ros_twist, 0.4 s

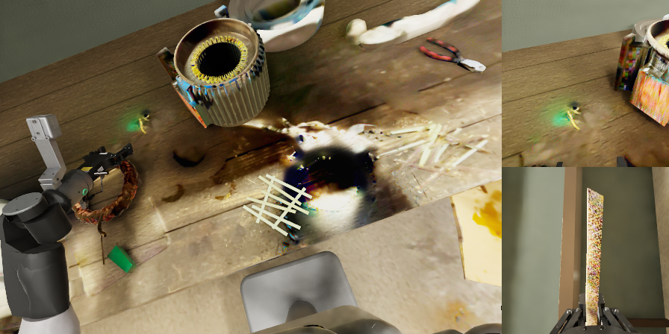R -6 -527 -80, 88 -47 0, 0 -1 -100, 13. L 567 318 153, 77 -22 -60, -27 -96 0, 70. Camera 150 -35 719, 40 4 -91, -26 -95 -16

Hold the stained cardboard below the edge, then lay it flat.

right_twist: {linear: {x: 0.303, y: 0.419, z: 0.016}, angular: {x: 0.06, y: 0.10, z: 1.78}}
right_gripper: {position: 0.000}
left_twist: {linear: {x: 0.000, y: 0.000, z: 0.000}, angular: {x: 0.00, y: 0.00, z: 0.00}}
left_gripper: {position: 0.070}
